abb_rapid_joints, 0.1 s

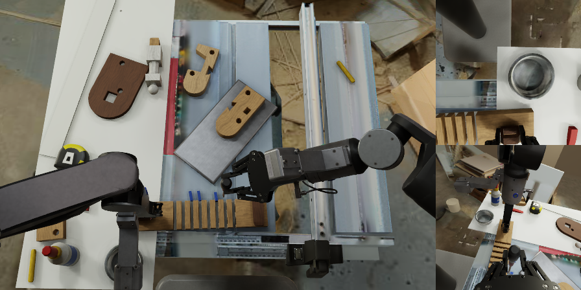R joints 67 56 -77 -106 51 11 50, 350 13 186, -9 87 -48, 98 17 11, 20. L joints -106 51 126 -116 12 -24 -65, 318 188 35, 0 3 -100, -4 100 3, 32. Camera 172 32 909, 33 0 -95, 1 -100 0
T_ROB_R: MoveAbsJ [67.4,56.1,-76.8,-106.5,50.7,10.9,50.4], vmax, fine, tool0;
T_ROB_R: g_MoveTo 19.6;
T_ROB_L: MoveAbsJ [-105.9,50.9,126.1,-115.8,12.2,-23.7,-64.6], vmax, fine, tool0;
T_ROB_L: g_MoveTo 32.1;

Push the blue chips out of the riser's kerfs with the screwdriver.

T_ROB_R: MoveAbsJ [67.7,57.3,-76.4,-106.4,51.0,10.3,51.5], vmax, fine, tool0;
T_ROB_R: g_MoveTo 0.0;
T_ROB_L: g_MoveTo 0.0;
